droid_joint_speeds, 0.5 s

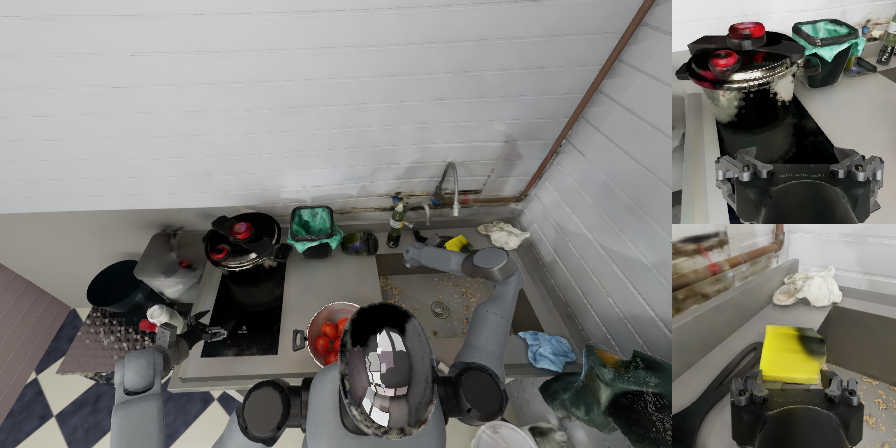R joints -155 -59 77 72 147 34 70, 650 -473 13, 39 -75 -53, -89 -46 0, 74. L joints 143 -52 -113 -122 -53 36 51, 305 456 188, 74 -31 -59, -39 -92 1, 102. Camera -121 61 1114, 66 0 -75, -4 -100 -3

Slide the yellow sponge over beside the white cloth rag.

[0.12, 0.06, 0.00, 0.03, 0.00, -0.10, 0.01, 0.30, 0.00, 0.00, 0.00, 0.00, 0.00, 0.00, 0.00, 0.00]
